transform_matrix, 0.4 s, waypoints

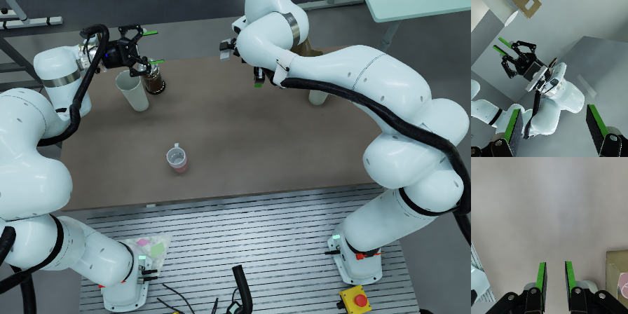R 479 -111 231, -8 2 -100, 99 -10 -8, 26. L 538 177 356, 9 -100 1, 74 7 67, 76. Camera -171 10 1131, 40 -2 -92, -10 -99 -2
right matrix: 0.097 0.992 -0.078 0.479 0.995 -0.096 0.023 -0.111 0.016 -0.080 -0.997 0.231; gripper: 0.026
left matrix: 0.663 0.743 0.091 0.538 0.057 0.072 -0.996 0.177 -0.746 0.665 0.005 0.356; gripper: 0.076

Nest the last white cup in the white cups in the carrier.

right matrix: -0.374 0.925 -0.066 0.405 0.927 0.374 -0.022 0.032 0.004 -0.070 -0.998 0.195
left matrix: 0.663 0.743 0.090 0.538 0.056 0.071 -0.996 0.177 -0.747 0.665 0.005 0.356
